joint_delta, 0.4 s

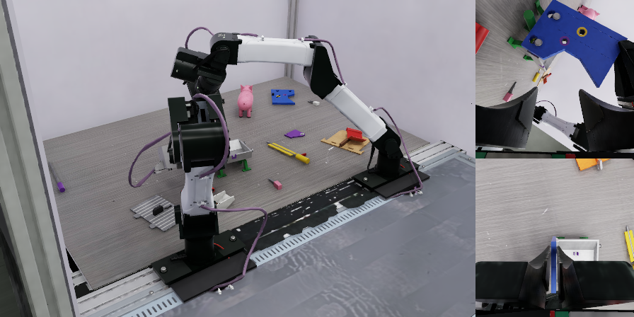R joints 60 138 142 -76 43 61, 341 87 162, 70 -14 -70, -16 -99 4, 8. L joints -25 61 13 20 19 -99, 236 95 113, 62 -65 -44, 52 -7 85, 65. Camera -726 720 745, 71 -50 -50, -58 -82 0

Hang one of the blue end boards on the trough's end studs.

R481429401571485478492 L500500500500500500499
